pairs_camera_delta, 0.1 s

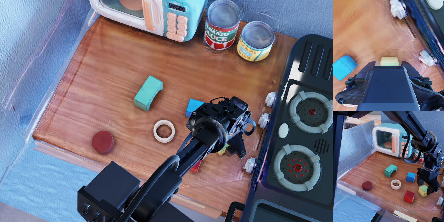R 106 50 777, 8 29 95, 57 77 -28, 44. Camera 781, 0 -35 -94

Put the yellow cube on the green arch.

position x=-3 y=+8 z=+12 rotation rx=-1.2 ry=-0.8 rz=+0.3 grip=+1
